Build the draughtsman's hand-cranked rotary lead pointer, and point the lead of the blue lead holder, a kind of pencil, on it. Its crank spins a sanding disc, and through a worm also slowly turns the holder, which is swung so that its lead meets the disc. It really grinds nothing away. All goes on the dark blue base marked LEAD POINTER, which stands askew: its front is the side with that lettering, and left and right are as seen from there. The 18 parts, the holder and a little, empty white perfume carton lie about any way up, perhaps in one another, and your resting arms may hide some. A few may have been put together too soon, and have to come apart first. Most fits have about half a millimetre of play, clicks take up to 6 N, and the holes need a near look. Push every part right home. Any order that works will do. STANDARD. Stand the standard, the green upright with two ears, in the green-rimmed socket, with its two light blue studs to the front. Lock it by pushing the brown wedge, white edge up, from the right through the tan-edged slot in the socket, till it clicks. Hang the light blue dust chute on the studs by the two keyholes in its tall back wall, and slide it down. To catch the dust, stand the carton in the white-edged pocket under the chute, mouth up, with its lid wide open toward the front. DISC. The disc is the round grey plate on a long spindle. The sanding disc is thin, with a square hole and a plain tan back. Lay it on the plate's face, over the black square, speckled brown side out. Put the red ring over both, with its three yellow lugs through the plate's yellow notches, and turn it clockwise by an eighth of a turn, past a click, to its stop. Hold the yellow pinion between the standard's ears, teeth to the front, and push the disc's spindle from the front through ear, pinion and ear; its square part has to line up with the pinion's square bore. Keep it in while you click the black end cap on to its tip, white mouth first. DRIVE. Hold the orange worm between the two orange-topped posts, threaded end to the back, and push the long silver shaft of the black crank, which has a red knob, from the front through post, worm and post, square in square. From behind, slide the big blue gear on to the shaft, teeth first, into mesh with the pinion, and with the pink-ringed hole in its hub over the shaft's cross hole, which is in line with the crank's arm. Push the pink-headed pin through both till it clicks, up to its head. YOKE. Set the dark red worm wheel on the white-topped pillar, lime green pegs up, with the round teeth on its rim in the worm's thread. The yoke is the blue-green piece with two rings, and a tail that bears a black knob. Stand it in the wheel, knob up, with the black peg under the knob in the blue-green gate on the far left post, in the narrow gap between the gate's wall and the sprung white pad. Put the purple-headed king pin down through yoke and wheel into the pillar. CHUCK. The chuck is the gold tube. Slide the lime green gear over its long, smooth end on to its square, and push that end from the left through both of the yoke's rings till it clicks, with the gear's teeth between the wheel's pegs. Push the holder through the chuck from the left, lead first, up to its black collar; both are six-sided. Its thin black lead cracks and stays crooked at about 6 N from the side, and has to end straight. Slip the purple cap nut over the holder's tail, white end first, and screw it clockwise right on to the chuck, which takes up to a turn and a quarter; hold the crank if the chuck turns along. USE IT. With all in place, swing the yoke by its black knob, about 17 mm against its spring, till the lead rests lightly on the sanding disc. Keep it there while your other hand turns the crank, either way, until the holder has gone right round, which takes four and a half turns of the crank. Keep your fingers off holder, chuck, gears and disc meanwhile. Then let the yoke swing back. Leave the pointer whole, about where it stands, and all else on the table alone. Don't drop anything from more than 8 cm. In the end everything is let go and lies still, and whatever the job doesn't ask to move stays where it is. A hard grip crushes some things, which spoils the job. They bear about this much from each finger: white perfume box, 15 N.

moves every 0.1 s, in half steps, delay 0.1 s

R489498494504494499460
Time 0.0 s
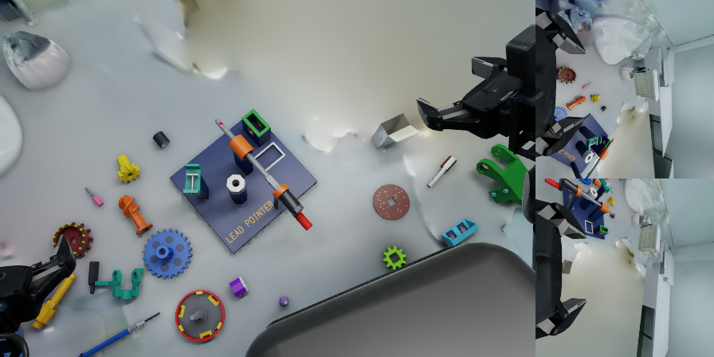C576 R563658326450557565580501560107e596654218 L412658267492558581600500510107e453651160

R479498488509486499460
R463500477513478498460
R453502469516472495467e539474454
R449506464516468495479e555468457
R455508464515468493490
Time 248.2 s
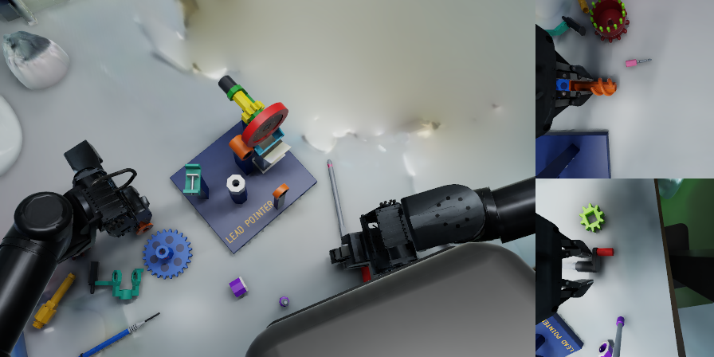C576 R537724263481598494403480486046e619624276 L432723281501600500582500558019e414632211

hold
hold
R502502501501500498460
R502502501501500498460
R500500500500500500467
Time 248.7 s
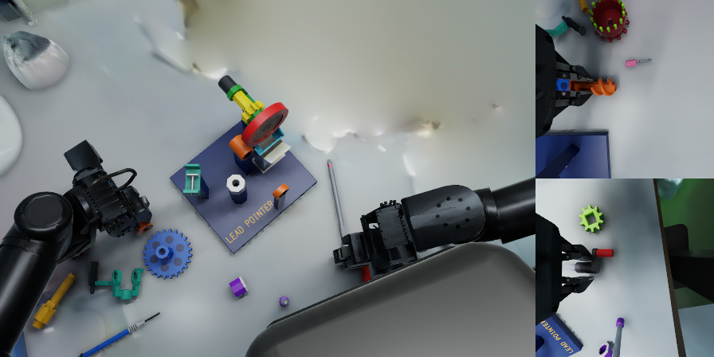C576 R537724263482598494403481486028e619624276 L432723281501600500582500558019e414632211

R498500499500500500478
R498500499500500500478
R498500499500500500478
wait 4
R503480499 L503478499
R503458499 L504456499
R503444491497490509490 L528438486506500494490
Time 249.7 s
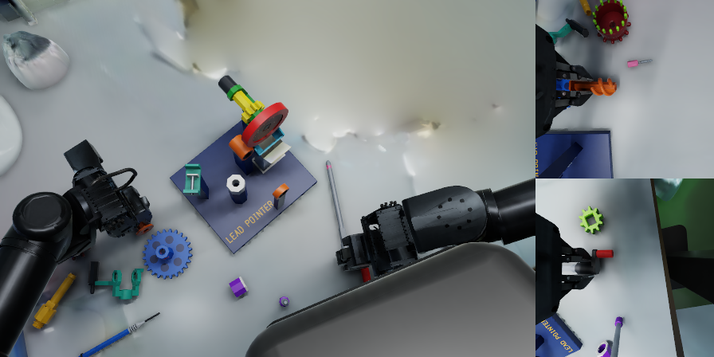C576 R537722262482598493403481486023e620623276 L433720280501600499582500557019e413631210

R504440482495478520490 L555430470513498487490
R509452480496478518490 L560442459511500487490
R510464484497482516490 L555452462508500488490
R508470484497484514490 L549458468508498490490
R510470484497484514490 L550458471508498490490
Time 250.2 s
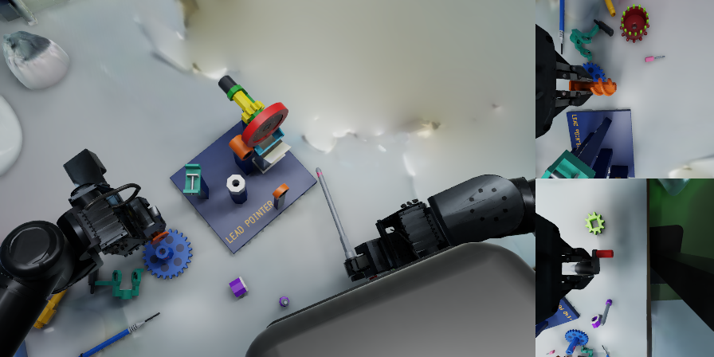C576 R538710257470594485410467472023e627615275 L445706274510599507580487558019e408628197

R507470479495482515490 L554458472508500488490
R508472482495482513490 L554458472511500487490
R508470484497482514490 L556458479511498487490
R508470484497484516490 L557458481511498487490
R508470482495484515490 L560458485511498485490
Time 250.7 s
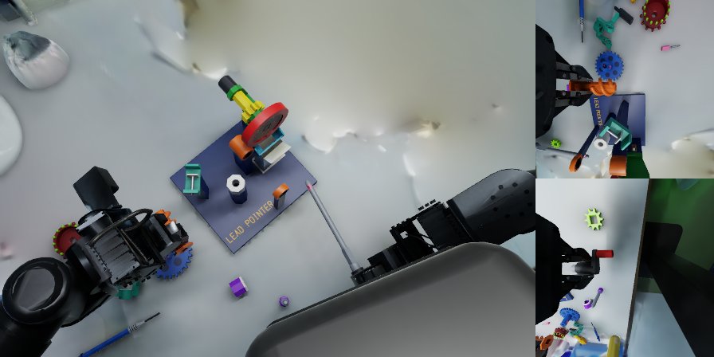C576 R539703251461589476421454460023e631609274 L459695268521596516577474558019e406625188

R508472482495482513490 L560460491512498483490
R506470483497482514490 L561460500513498481490
R505470485497484516490 L560462504514498484490
R496472499495486513490 L559464512515498482490
R485476512497486509490 L564464517515498480490
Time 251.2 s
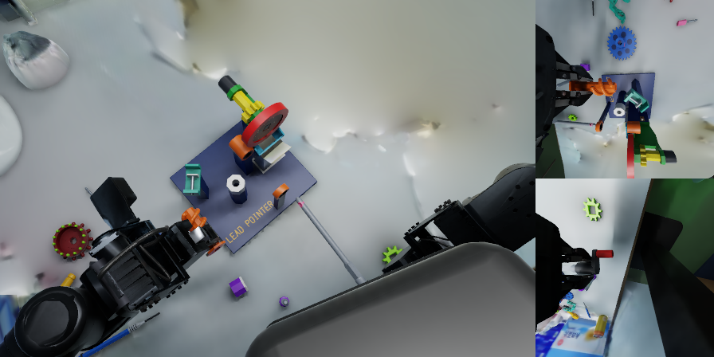C576 R541696245454581464436441451023e634604273 L476684268536589529570454554019e407626184

R478478520501488511490 L560466523515498482490
R485486512499494508490 L559472533515498480490
R496496507 L554478546515498480490
L547482548513498481490
L540488556513498481490
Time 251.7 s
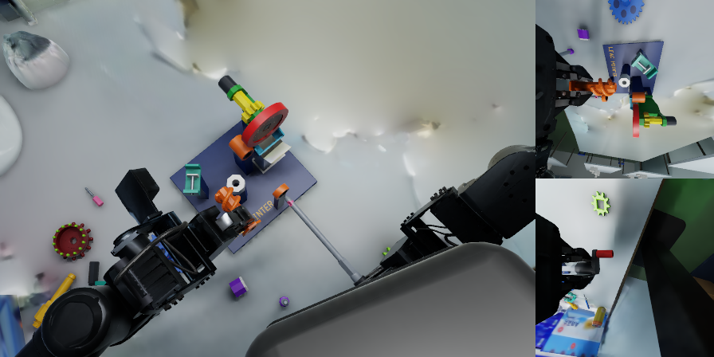C576 R538693247452579461441438448023e633604274 L489678276549578540560437549019e411632186

L532496560512498483490
L526500555510498489490
L520500541507498492490
L518506529504498493490
L513514523504498493490
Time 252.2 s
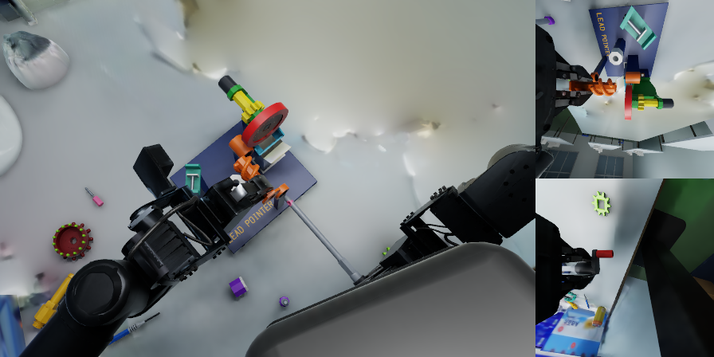C576 R538693248452578461441438448023e633604274 L496677288556567548552426543019e416638192

L510516520504500495490
L507514517501500496490
L506510515
L507508511503500497490
L505506510
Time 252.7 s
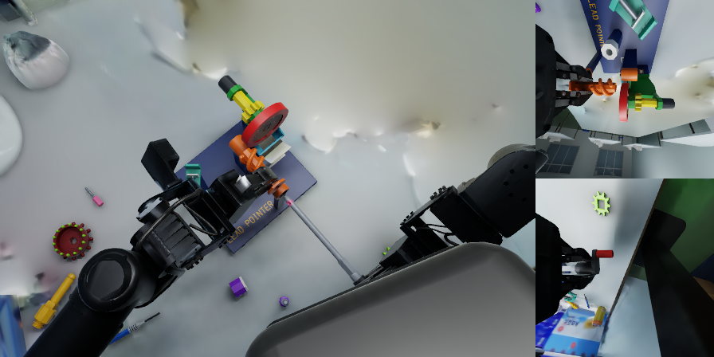C576 R538693248452578461441438448023e633604274 L498680293559563550548423541019e419640195

L506506508
L506506508501500498490
L506506508
L502504507
L502500505
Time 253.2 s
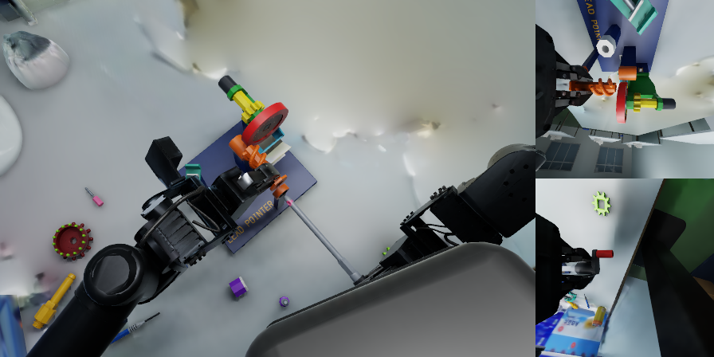C576 R538693248452578461441438448023e633604274 L499682294559563550548422541019e420641196

hold
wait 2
L500504500
L497506501
L497510501
L499512502
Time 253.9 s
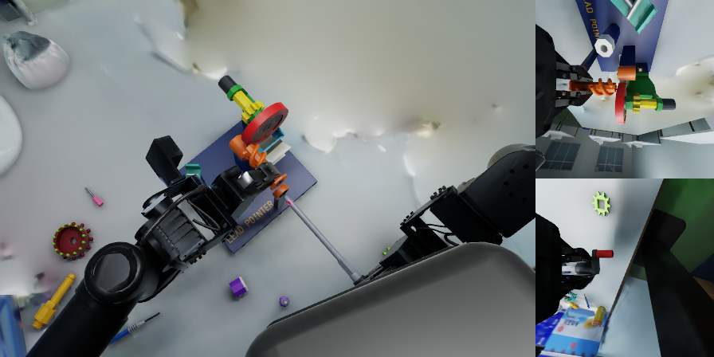C576 R538693248452578461441438448023e633604274 L499682295560563550547422541019e420641196

L500512500
L500510500
L501510498
L503510497
L503512497
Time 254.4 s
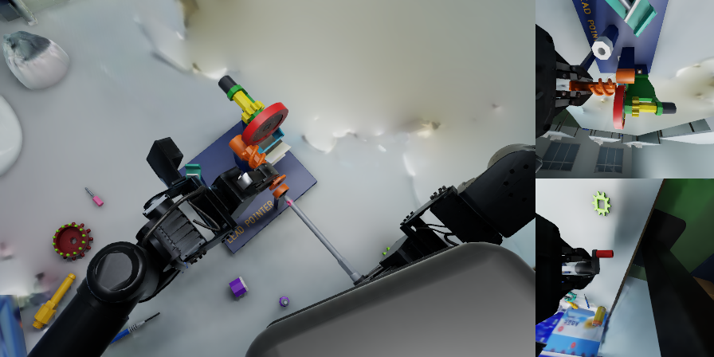C576 R538693248452578461441438448023e633604274 L499685295559563550548422541019e421641196

L503512499
L501512498
L501512498
L501514498
L501512498
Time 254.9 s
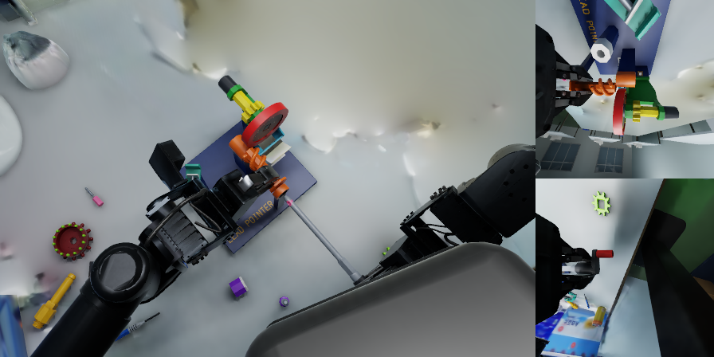C576 R538693248452578461441438448023e633604274 L499687295560562550548422541019e421642196

L501514498
L500512500
L500512500
L500512500
L501512498
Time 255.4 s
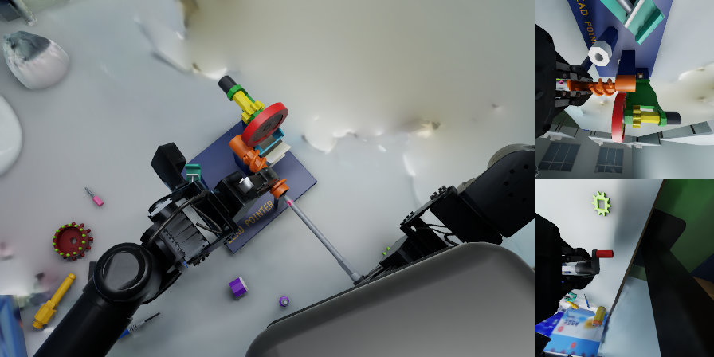C576 R538693248452578461441438448023e633604274 L499690295560563550547422541019e422642196

L501512498
L500508500
L500504500
hold
hold
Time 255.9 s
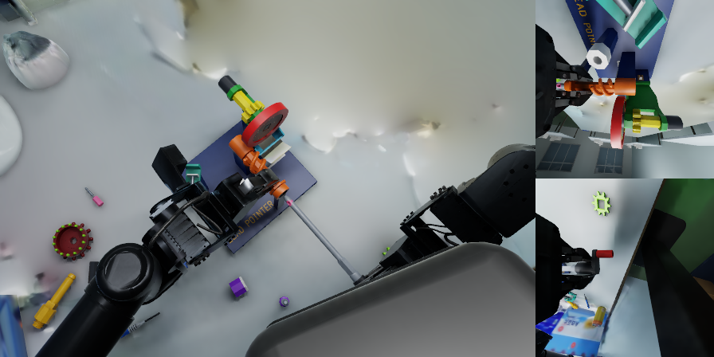C576 R538693248452578461441438448023e633604275 L499692295560563550547422541019e422643196

hold
R499500502
R501498504498500499490
R497498508
R494500511
R494502511
R497502508
R496502507
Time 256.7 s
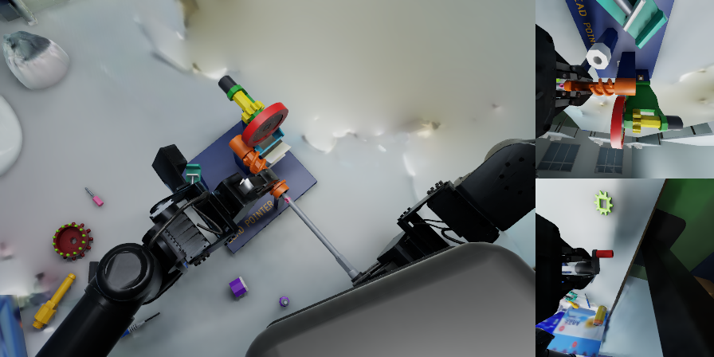C576 R537693249452578460441437449023e632604275 L499692295560563550547422541019e422643196

R495502509
R494502511
R497502509
R496500507
R495500509
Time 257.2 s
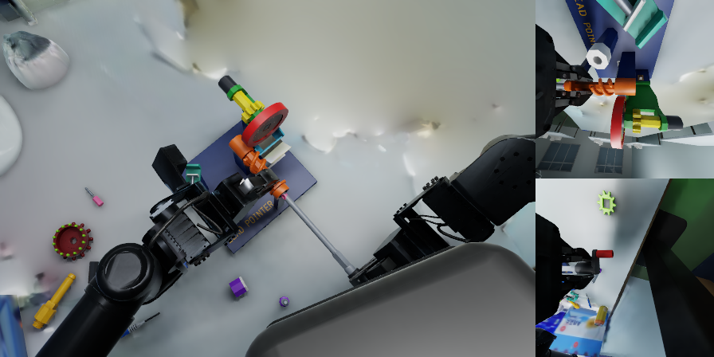C576 R536693251452578460441437449023e631605276 L499692295560563550547422541019e422643196

R494502511
R497502509
R496502507
R495502509
R494502511
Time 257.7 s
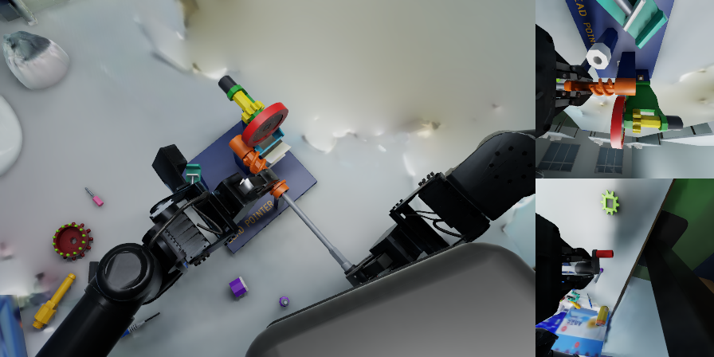C576 R534693252452578460441437449023e630605277 L499692295560563550547422541019e422643196

R495500509
R496500507
R495500509
R492502510
R495502509
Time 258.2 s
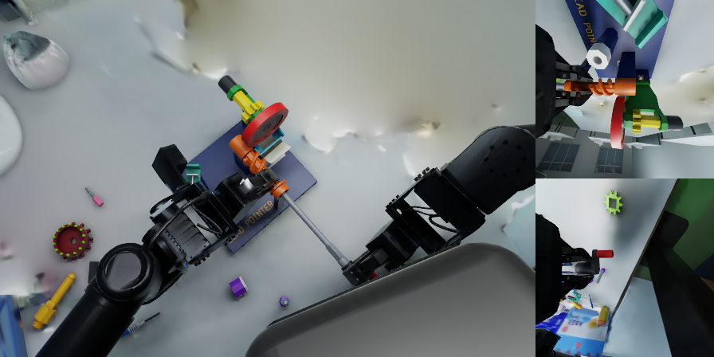C576 R533693254452578460441437449023e629606278 L499692295560563550547422541019e422643196

R496500507
R495500509
R492500510
R496502507
R496502507
